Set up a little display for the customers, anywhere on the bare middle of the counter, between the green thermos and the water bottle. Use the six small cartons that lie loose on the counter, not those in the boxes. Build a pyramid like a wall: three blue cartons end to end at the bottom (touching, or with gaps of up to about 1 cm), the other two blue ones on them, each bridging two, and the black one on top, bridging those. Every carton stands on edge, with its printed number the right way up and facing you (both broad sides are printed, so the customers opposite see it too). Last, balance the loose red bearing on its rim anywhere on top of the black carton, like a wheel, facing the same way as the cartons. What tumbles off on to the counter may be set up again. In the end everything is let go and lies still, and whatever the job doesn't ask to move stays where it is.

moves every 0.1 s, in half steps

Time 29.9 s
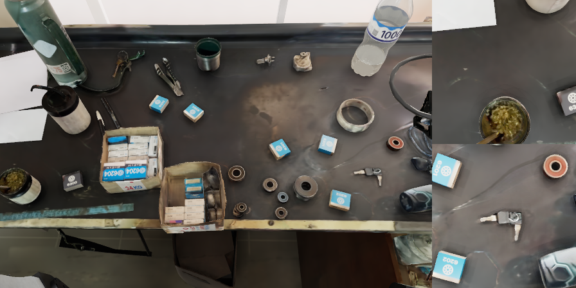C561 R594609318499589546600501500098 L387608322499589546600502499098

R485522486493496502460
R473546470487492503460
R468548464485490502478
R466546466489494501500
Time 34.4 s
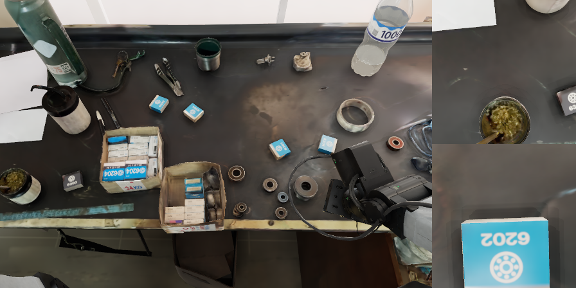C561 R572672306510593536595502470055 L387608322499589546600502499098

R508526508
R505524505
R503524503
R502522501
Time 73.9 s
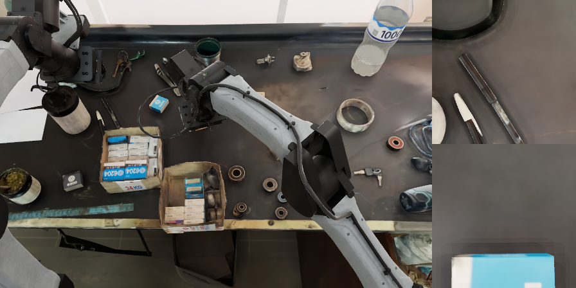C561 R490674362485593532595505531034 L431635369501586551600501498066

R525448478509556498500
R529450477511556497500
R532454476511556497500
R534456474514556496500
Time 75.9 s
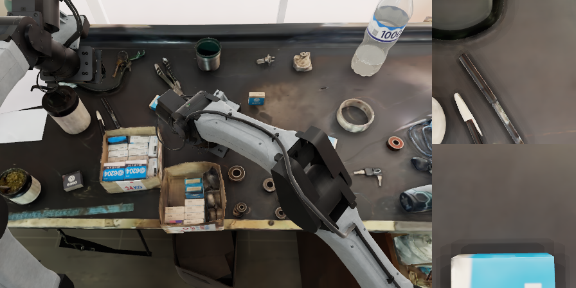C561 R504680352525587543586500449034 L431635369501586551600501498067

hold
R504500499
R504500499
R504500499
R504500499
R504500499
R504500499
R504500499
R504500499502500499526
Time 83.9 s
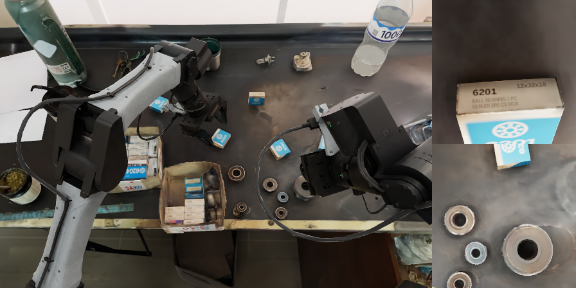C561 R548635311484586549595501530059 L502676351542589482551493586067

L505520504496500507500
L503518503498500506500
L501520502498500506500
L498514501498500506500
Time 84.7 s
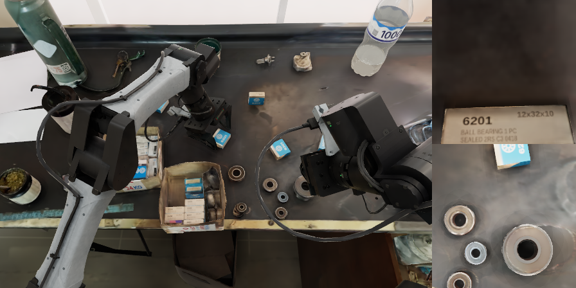C561 R548635311484586549595501530059 L504680350540589478552497585067

L497512503
L495506505
L495504505
L493504504
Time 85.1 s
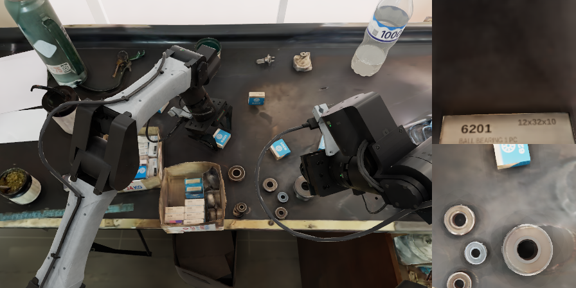C561 R548635311484586549595501530059 L504681350539589478552498585067

L495504505
L495504505
L497502503
hold
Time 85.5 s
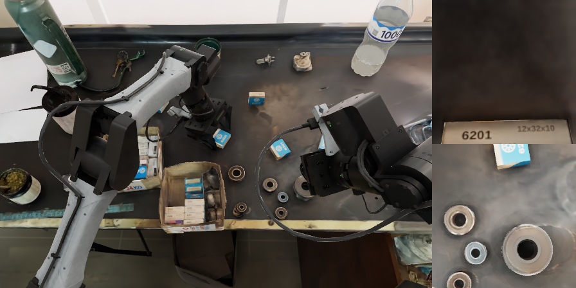C561 R548635311484586549595501530059 L503681351538590479552498585067

hold
L500502500500500500495
L500502500500500500495
L500500500498500499493
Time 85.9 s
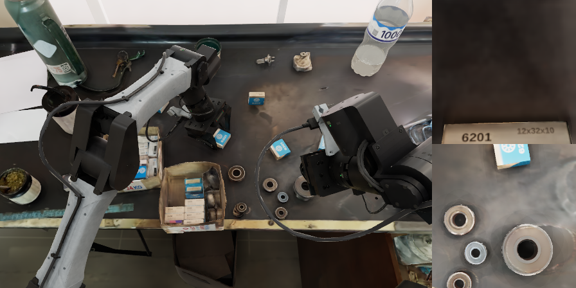C561 R548635311484586549595501530059 L503681351538590479552498586061

L498500499498500499493
L500500500500500500493
L499500498500500500493
L499500498500500500493
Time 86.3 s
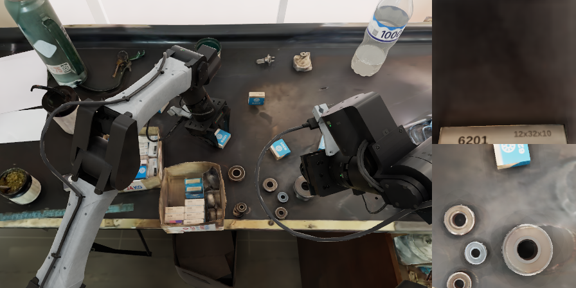C561 R548635311484586549595501530059 L503681351538590479552498586051

L499500498498500499493
L497500497498500499493
L499500498500500500493
L499500498500500500493
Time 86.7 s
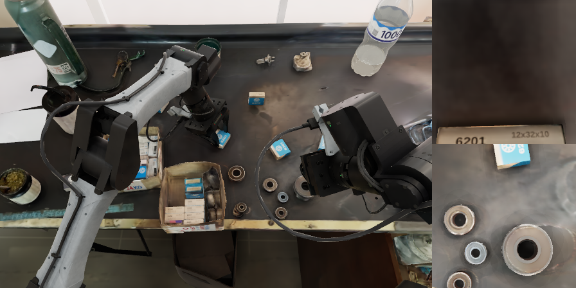C561 R548635311484586549595501530059 L503681351538590479552498586040

L499500498498500499493
L499498498498500499493
L498498499500500500493
L500498500500500500495
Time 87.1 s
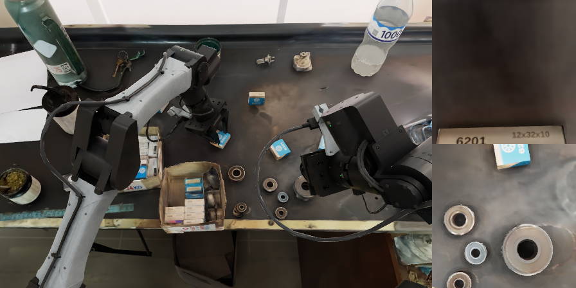C561 R548635311484586549595501530059 L503681351538590479552498586035

L504486507505500497495
L510474517510500494506
L520446539520500489500
L531418559530500483500
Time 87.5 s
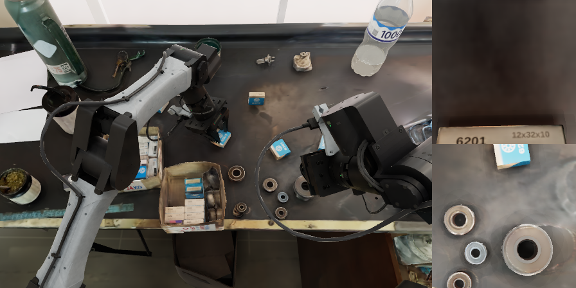C561 R548635311484586549595501530059 L504679353539590482552494585035

L524410527522502487500
L506424479503504497500
L496436453493504502500
L496436453507512504500
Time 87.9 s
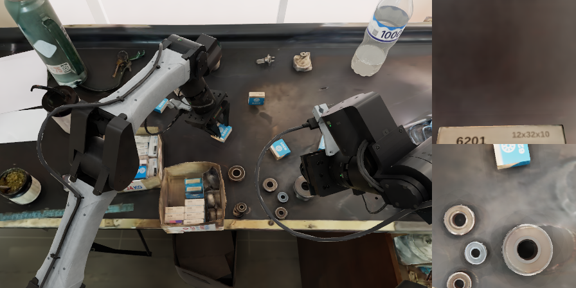C561 R548635311484586549595501530059 L504673351538590480552496585035

L497440460521520506500
L498448479536524506500
L501458502548526505500
L500468515552526506500
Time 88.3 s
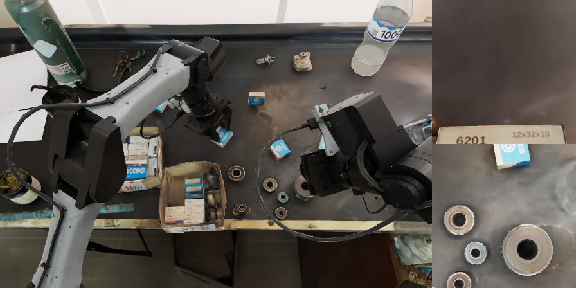C561 R548635311484586549595501530059 L504670347535593490561486578035

L498474516552526508500
L499474518552526508500
L500474521554526509500
L502472521556524509500
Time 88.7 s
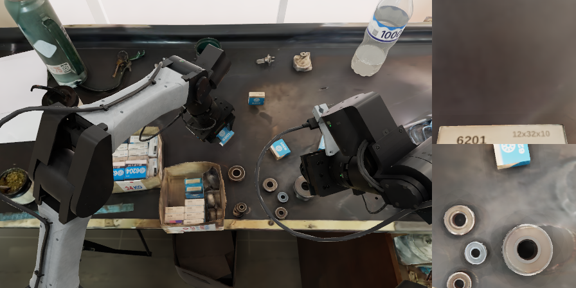C561 R548635311484586549595501530059 L505672349533594508570470564035

L502470521555522511500
L502470521554522513500
L501472525554520513500
L501472527554518515500
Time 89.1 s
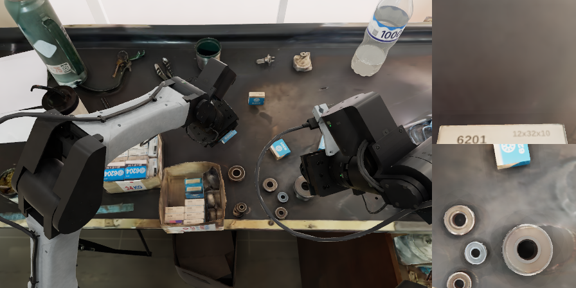C561 R548635311484586549595501530059 L507673352531591528578458547035

L501474527555518518500
L505472528555516518500
L506470529555514518500
L510466532557512518500
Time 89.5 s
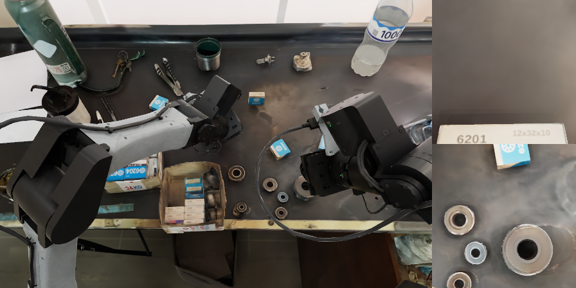C561 R548635311484586549595501530059 L509675356530583548583453529035

L512464532557510518500
L516460533557508520500
L518460534556508524500
L516464533553506527500
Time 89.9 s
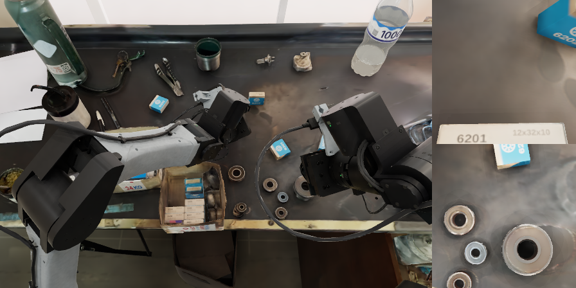C561 R548635311484586549595501530059 L514670361529567568587452510035

L512478530549502532500
L508498525543500541500
L503514518538498548500
L499518518533498553500
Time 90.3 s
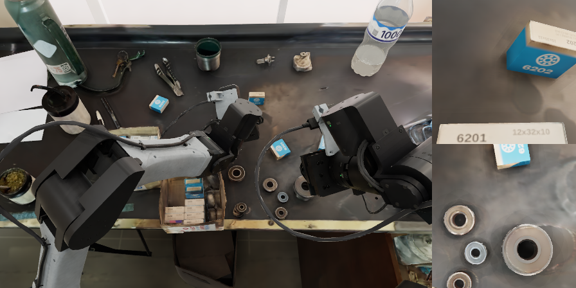C561 R548635311484586549595501530059 L517670363522556580594465499035

L494512523533496553500
L486496534532492550500
L484478541531490544500
L489466539528492535500
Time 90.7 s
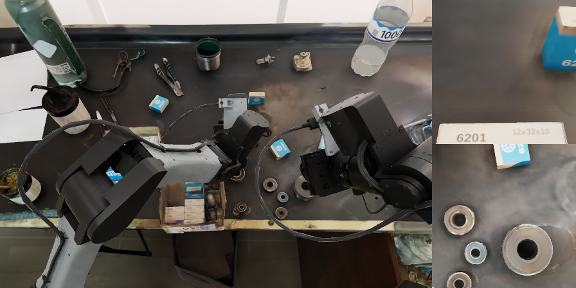C561 R548635311484586549595501530059 L515675365510551585599487497036

L496464536523494523500
L499472533517494515500
L501478534514496510500
L501480534510496507500
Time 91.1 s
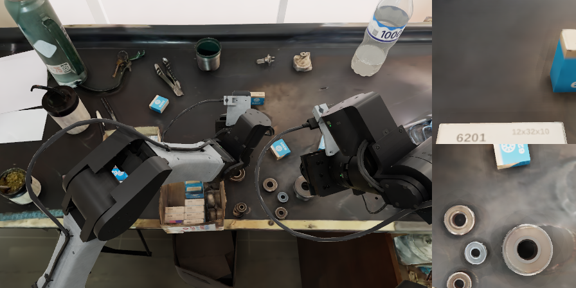C561 R548635311484586549595501530059 L515674368505547588600497496036

L503482534511496505500
L503480532512496503500
L498480529510494503500
L497480526508494502500
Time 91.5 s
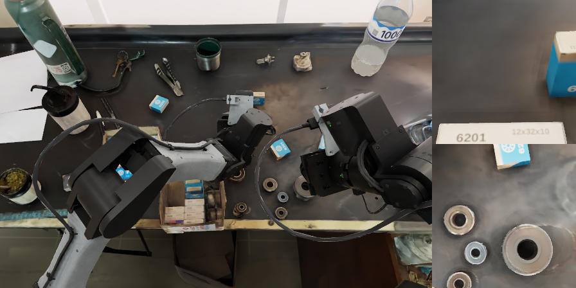C561 R548635311484586549595501530059 L515674370505546589600499495036

L497476524508494500500
L498478520508494500500
L497480520508494500500
L497480520508494500500
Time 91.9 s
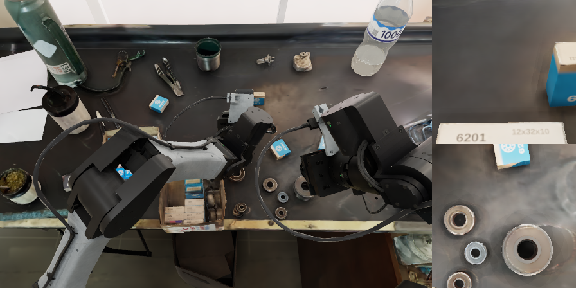C561 R548635311484586549595501530059 L515673371504544589600499496036

L498484516506496500500
L499488510
L501494504
hold
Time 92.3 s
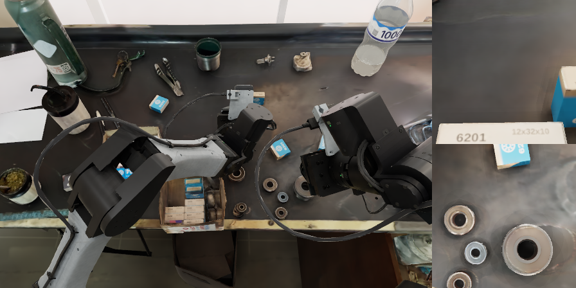C561 R548635311484586549595501530059 L515671373502543590600500498036

hold
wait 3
L501504519
L500508535
L497510534
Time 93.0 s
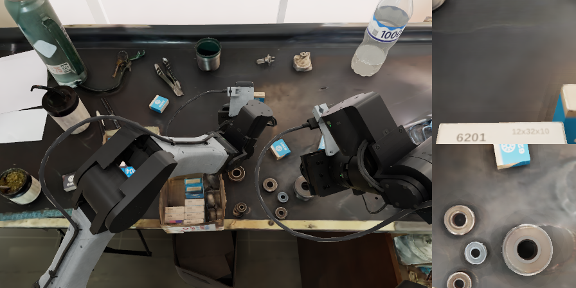C561 R548635311484586549595501530059 L515671376501541591600499499036

L498514531
L504512524
L509512521498504499500
L506510516
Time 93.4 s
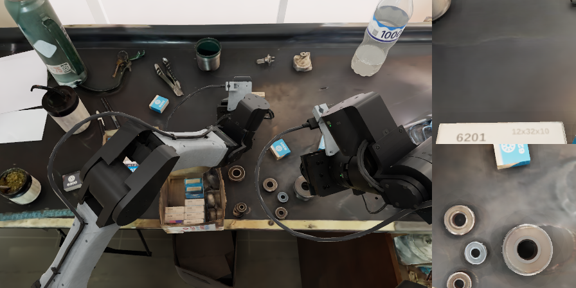C561 R548635311484586549595501530059 L514673381501541591600499500036

L507514512
L507516510
L510516509
L509518507
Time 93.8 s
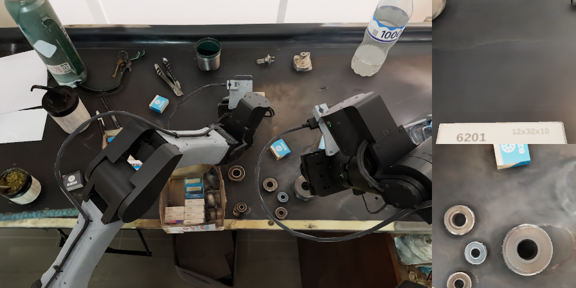C561 R548635311484586549595501530059 L515674383501540591600499500036

L509516505
L508514502
L506510500
L504508499
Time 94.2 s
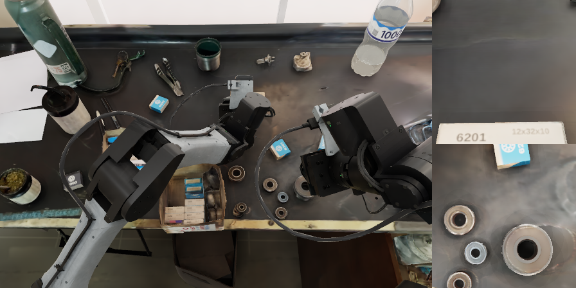C561 R548635311484586549595501530059 L516675384501540591600499500036

L503506497
L503508497
L503508497
L503508497
L501506498
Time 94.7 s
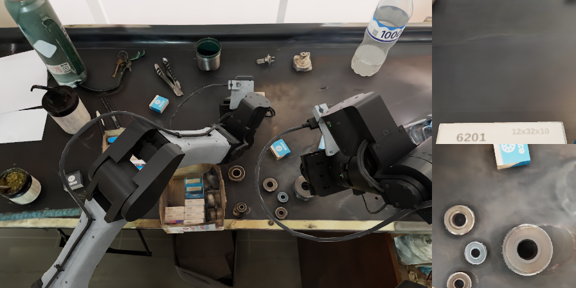C561 R548635311484586549595501530059 L516676384502541591600499498036

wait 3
L498504499
L499508498
L499508498
L499508498
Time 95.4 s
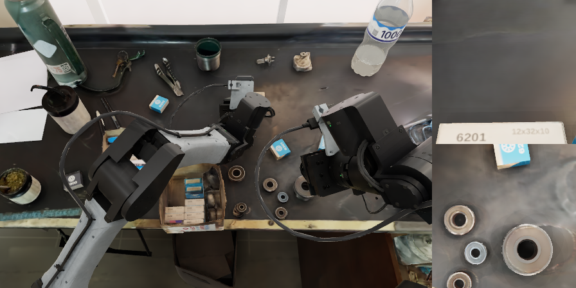C561 R548635311484586549595501530059 L516676384502542591600499498036

L499506498499500502514
L499506498499500502511
L499506498
L499504498
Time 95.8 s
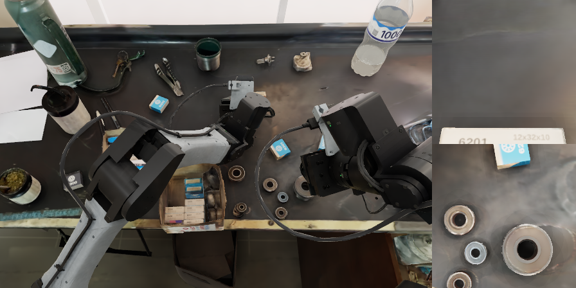C561 R548635311484586549595501530059 L516676384502542591600499498047

L499504498
L498504499
L498504499
L498504499
L500486500501498498500
L503470503504498495500
L505444505506498493500
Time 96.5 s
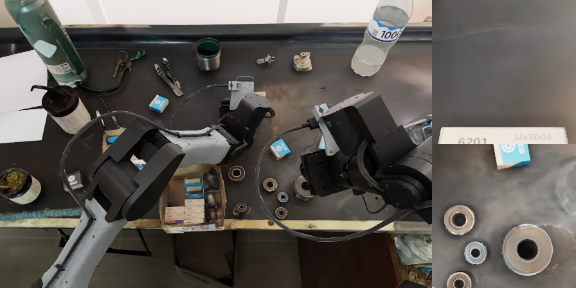C561 R548635311484586549595501530059 L516677383502542591600500498047

L506420508509498490500
R493516510494494492505 L508396508511498489500
R487534523490490485505 L509368511514498487500
R488538530490480476500 L511346511514500485500
